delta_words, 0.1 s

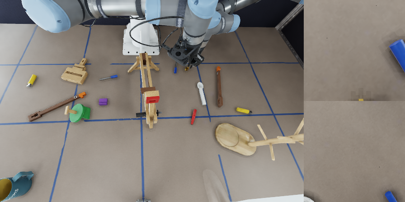R 194 478 432, 17 97 20, -74 0 67, 34. L 277 657 571, -1 100 0, -73 -1 68, 43. Camera 703, 4 91 41, 100 -5 0

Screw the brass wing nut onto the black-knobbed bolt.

R right 0 tipaway 0 open 1 L left 1 down 2 near 3 close 1
